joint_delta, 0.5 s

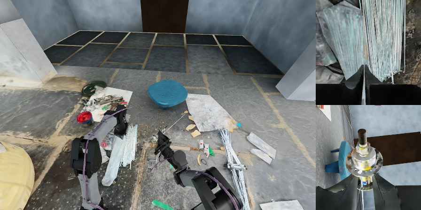R joints 28 90 22 75 -16 -86, 357 -44 220, 71 70 12, -7 -11 99, 22. L joints -7 117 99 -60 -2 -1, 405 205 101, 21 2 -98, -10 -99 -4, 1. Camera -44 -53 876, 70 2 -71, 3 -100 0

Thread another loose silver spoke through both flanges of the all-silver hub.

R500500500500500500478 L423321470406537557499
